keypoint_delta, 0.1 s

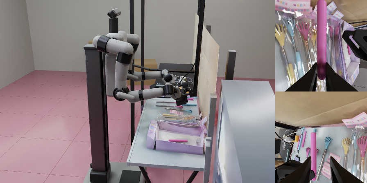R 317 673 1691, 57 47 68, 10 78 -62, 29. L 283 704 1762, 33 51 -80, -24 -77 -59, 12. Base. Camera 828, 0 34 94, 100 0 0

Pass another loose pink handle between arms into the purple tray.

R501502505498493505499501500 L499501495500499500497491492 B500500500
